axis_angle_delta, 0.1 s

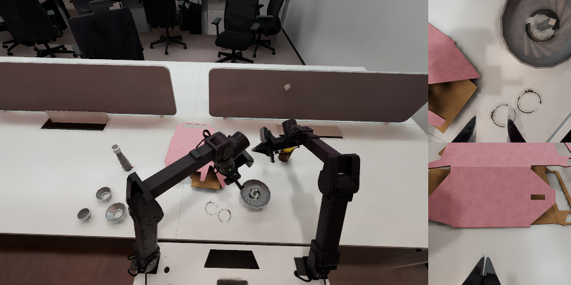R 444 -114 117, 7 86 -51, 100 -9 -1, 0. L 262 16 169, 11 -18 -98, -85 -52 0, 25. Camera -100 75 817, 64 0 -77, 2 -100 2

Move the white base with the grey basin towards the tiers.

right position: -0.2 0.2 0.8; rotation: 0.91 -0.14 0.38 2.2
left position: -0.4 -5.0 -1.2; rotation: 0.33 0.12 -0.94 10.2; gripper: 2.4
